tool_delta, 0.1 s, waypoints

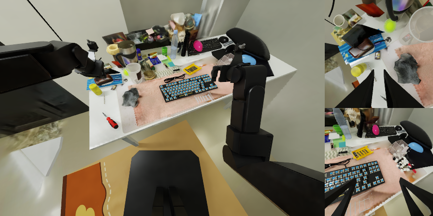R 303 301 384, 10 56 82, 99 -13 -3, 99. L -303 315 371, -2 91 42, 99 7 -11, 21. Base. Camera 447, 0 86 50, 100 0 0

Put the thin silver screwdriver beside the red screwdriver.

R500500501500500500500 L467477507508507479505 B500500500
